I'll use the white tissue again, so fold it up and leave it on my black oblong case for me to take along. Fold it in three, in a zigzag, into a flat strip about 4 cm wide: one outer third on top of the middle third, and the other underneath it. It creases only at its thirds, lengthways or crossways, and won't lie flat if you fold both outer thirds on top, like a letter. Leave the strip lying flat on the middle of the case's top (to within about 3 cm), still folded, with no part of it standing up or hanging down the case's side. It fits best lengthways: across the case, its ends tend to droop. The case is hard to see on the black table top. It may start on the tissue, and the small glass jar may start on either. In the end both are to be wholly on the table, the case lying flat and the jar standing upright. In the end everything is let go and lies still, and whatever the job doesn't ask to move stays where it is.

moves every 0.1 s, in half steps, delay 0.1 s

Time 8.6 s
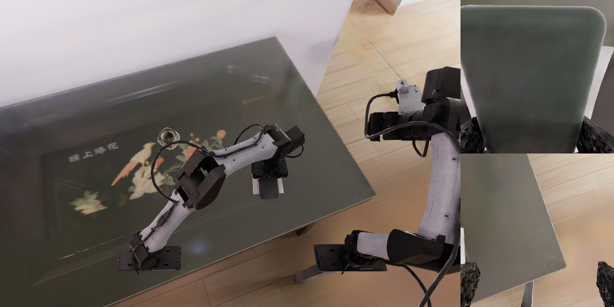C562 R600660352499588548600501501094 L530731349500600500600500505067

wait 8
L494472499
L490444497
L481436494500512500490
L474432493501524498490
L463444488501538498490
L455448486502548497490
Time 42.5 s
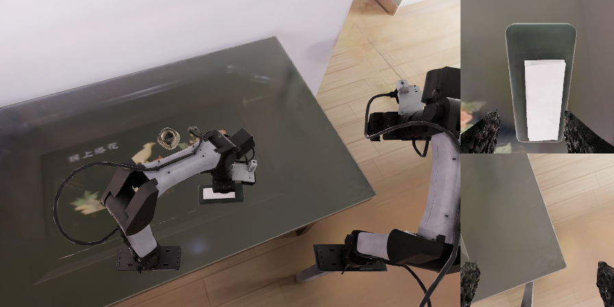C562 R600660352499588548600501501094 L493715336501600501505501400053

L488426477494498506500
L483456472493498508500
L484470475494498506500
L488478480
L493480484
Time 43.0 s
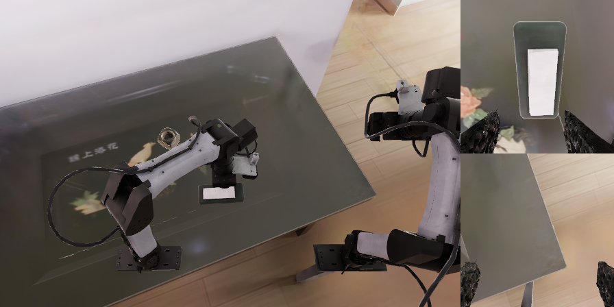C562 R600660352499588548600501501094 L493706336499600500506500400053

L496480486
L498480487
L499482490
L498484495
L497488498
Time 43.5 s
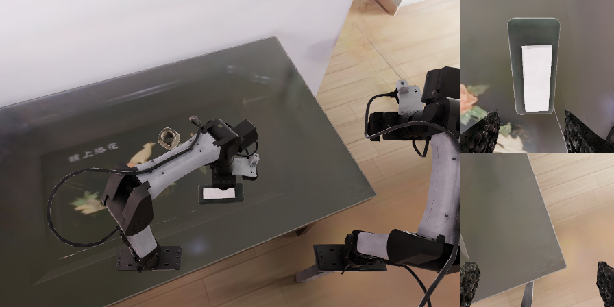C562 R600660352499588548600501501094 L492705334498600498506499400053

L498492499
hold
hold
hold
hold
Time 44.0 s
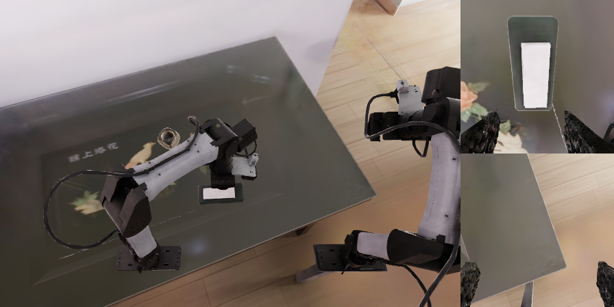C562 R600660352499588548600501501094 L492703334498600499507499400053

hold
hold
hold
hold
hold
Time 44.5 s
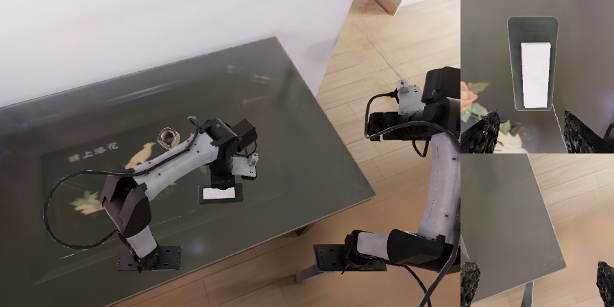C562 R600660352499588548600501501094 L492703334498600499507499400053

hold
hold
hold
hold
hold
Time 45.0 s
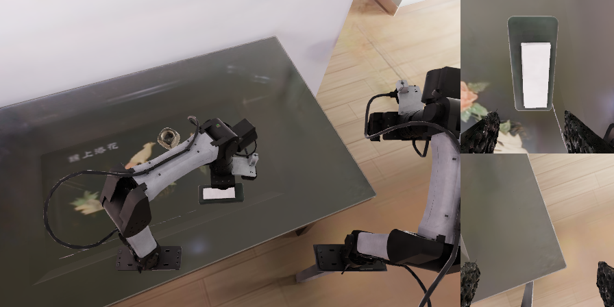C562 R600660352499588548600501501094 L492703334498600499507499400053

done
